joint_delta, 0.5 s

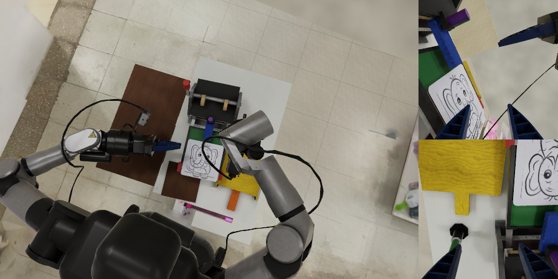R joints -121 -58 94 -86 66 -80 -50, 437 -123 174, 8 2 -100, -20 98 0, 60. L joints -7 66 -22 -122 -34 -28 -65, 343 57 141, 36 -93 -6, -32 -18 93, 39. Camera 228 -119 1245, 16 8 -98, 41 -91 0

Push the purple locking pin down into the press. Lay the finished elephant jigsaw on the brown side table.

R500500500500500500500501 L693440508377493618550483
